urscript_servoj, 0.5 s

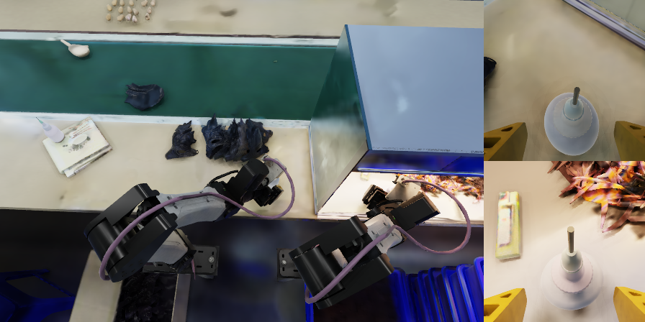R joints -61 65 19 -1 -23 -20, 190 -403 51, 65 -37 -67, -52 -86 -2, 61. L joints -47 79 25 13 0 0, 231 -60 48, 51 -55 -66, -73 -68 0, 62. Camera -82 13 810, 44 2 -90, 4 -100 0
servoj([-1.0688, 1.1371, 0.3324, -0.0090, -0.3972, -0.3549]) # right
rq_move(91) # right
servoj([-0.8229, 1.3846, 0.4339, 0.2232, -0.0071, -0.0062]) # left
rq_move(88) # left

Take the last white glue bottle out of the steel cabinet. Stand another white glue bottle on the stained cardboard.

servoj([-1.0205, 1.2329, 0.3267, 0.1316, -0.3373, -0.3033]) # right
servoj([-0.8314, 1.4807, 0.4486, 0.3135, -0.0185, -0.0063]) # left
rq_move(90) # left
